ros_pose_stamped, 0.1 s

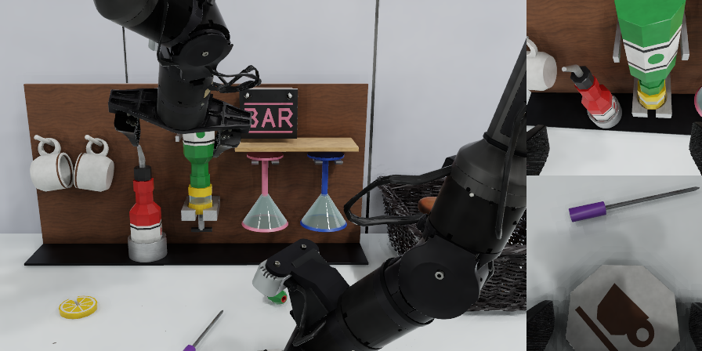R 285 9 12, 41 57 -71, 81 -59 -1, 95. L 498 126 204, 73 19 -65, 9 -98 -18, 96. Camera -185 29 355, 96 -2 -28, -2 -100 0
right_pose: {position: {x: 0.2855, y: 0.0088, z: 0.0117}, orientation: {x: -0.824, y: -0.417, z: -0.340, w: 0.175}}
right_gripper: {position: 0.0954}
left_pose: {position: {x: 0.4978, y: 0.1261, z: 0.2045}, orientation: {x: -0.909, y: -0.006, z: -0.404, w: 0.100}}
left_gripper: {position: 0.0960}

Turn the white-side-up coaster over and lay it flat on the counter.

right_pose: {position: {x: 0.2857, y: 0.0084, z: 0.0125}, orientation: {x: -0.824, y: -0.416, z: -0.342, w: 0.177}}
right_gripper: {position: 0.0957}
left_pose: {position: {x: 0.4980, y: 0.1262, z: 0.2048}, orientation: {x: -0.909, y: -0.005, z: -0.405, w: 0.101}}
left_gripper: {position: 0.0962}
